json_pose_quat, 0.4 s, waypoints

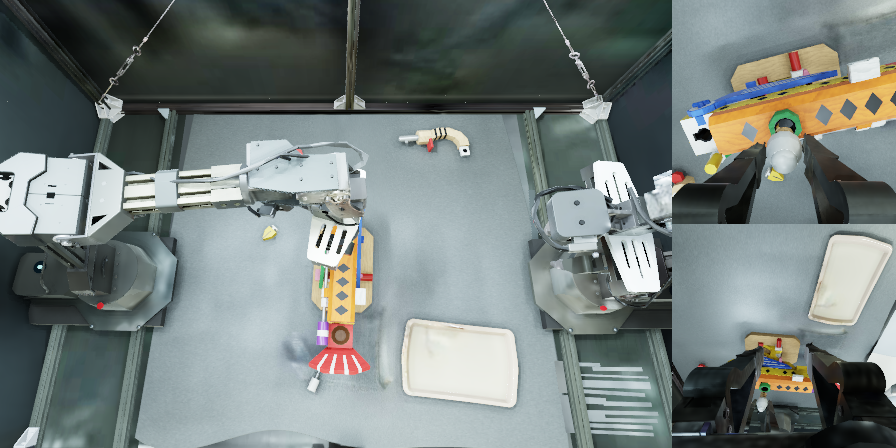R -5 -263 317, 1 30 -95, -100 -5 -3, 35. L 40 19 209, 0 -1 -100, -96 29 0, 25. Camera -146 29 828, 32 1 -95, 1 -100 0
{"right": {"position": [-0.005, -0.263, 0.317], "rotation": [0.116, -0.716, 0.681, 0.102], "gripper": 0.035}, "left": {"position": [0.040, 0.019, 0.209], "rotation": [0.004, 0.597, -0.802, 0.004], "gripper": 0.025}}

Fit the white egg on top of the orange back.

{"right": {"position": [-0.005, -0.262, 0.317], "rotation": [0.114, -0.714, 0.683, 0.101], "gripper": 0.036}, "left": {"position": [0.039, 0.018, 0.199], "rotation": [0.003, 0.595, -0.804, 0.001], "gripper": 0.000}}
